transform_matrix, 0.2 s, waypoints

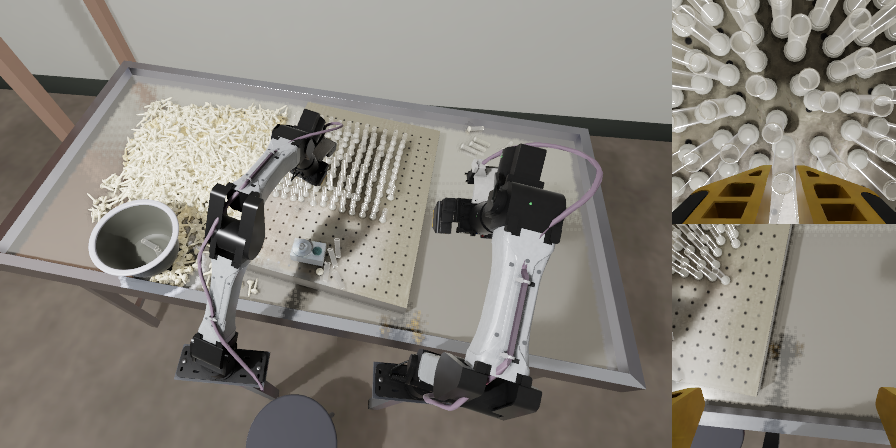R 272 -272 351, 45 0 -89, 1 -100 1, 94. L 508 68 138, 32 -15 -94, -45 -89 -1, 11. Camera -103 -25 958, 49 2 -87, 8 -100 2
right matrix: 0.895 0.010 0.446 0.272 0.013 -1.000 -0.003 -0.272 0.446 0.009 -0.895 0.351; gripper: 0.094
left matrix: 0.834 -0.450 0.318 0.508 -0.423 -0.893 -0.155 0.068 0.354 -0.006 -0.935 0.138; gripper: 0.011

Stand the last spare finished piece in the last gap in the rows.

right matrix: 0.895 0.009 0.446 0.272 0.012 -1.000 -0.003 -0.272 0.446 0.008 -0.895 0.351
left matrix: 0.771 -0.564 0.295 0.501 -0.531 -0.826 -0.190 0.068 0.351 -0.010 -0.936 0.138; gripper: 0.007
